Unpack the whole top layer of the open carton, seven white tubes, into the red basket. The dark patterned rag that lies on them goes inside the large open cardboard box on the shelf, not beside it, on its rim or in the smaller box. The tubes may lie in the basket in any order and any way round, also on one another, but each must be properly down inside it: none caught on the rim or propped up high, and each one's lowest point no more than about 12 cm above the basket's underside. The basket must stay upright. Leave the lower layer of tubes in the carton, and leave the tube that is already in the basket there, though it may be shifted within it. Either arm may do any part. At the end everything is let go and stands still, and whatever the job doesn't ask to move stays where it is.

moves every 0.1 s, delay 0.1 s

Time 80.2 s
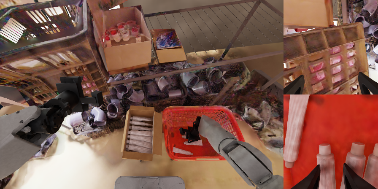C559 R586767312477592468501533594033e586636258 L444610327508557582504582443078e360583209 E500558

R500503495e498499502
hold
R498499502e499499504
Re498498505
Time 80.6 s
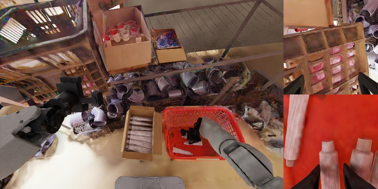C559 R587768310477592468501533594033e587636257 L444610327508557582504582443078e360583209 E500558

Re498498505
Re499498505
Re499498505
R500493500e512503489
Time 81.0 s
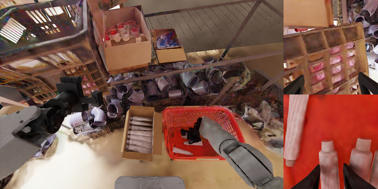C559 R587768310477592468501533594033e588637256 L444610327508557582504582443078e360583209 E500558

R500490500e517505483
R502484499
R507476495
R507478496501500500500
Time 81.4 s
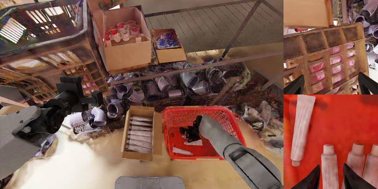C559 R584760312476591467500534594033e594638249 L444610327508557582504582443078e360583209 E500558

R506472499503500501500
R504479498
R502470499503500501500
R505475498
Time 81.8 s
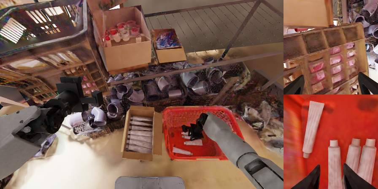C559 R585750312475592470501531595033e606638238 L444610327508557582504582443078e360583209 E500558

R501460500504499502500
R504448502506500501500
R502435504507500502500
R505436502507500501500
